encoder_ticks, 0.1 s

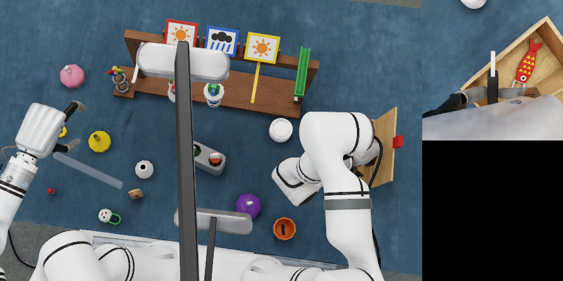R joints 100 -86 -16 -111 60 72 -20, 323 -296 92, -3 12 -99, 73 -68 -10, 13, tips 0 97 119, -16 110 148, -14 79 81, -30 80 71, -46 83 61. L joints 40 -102 -88 -102 -154 42 -73, 298 327 240, 33 -59 -73, 87 -11 48, 62, tips 3 79 136, 19 135 150, 18 80 81, 34 81 71, 54 79 71. Camera -4 -1 1354, 26 3 -97, 11 -99 0
3188,1066,1867,788,2729,2865,1819,13,0,97,119,-16,110,148,-14,79,81,-30,80,71,-46,83,61,2502,885,1046,884,295,2530,1212,62,3,79,136,19,135,150,18,80,81,34,81,71,54,79,71

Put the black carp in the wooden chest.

3193,1038,1869,818,2767,2885,1808,0,0,97,120,-16,110,148,-14,79,81,-30,80,71,-46,83,61,2502,885,1046,884,295,2530,1212,61,3,79,136,19,136,150,18,80,81,34,81,71,54,79,71
